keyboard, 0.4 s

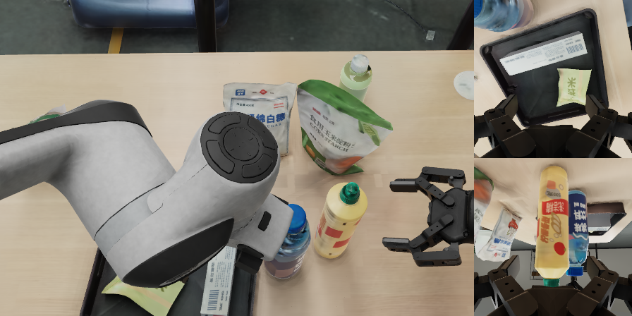R 229 722 297, -86 45 22, -25 0 -97, 85. L -54 703 255, -17 98 11, -42 3 -91, 85. Camera 905, 0 88 48, 100 0 0

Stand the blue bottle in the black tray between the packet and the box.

L> d50 r25 w10 k2 l5 x1
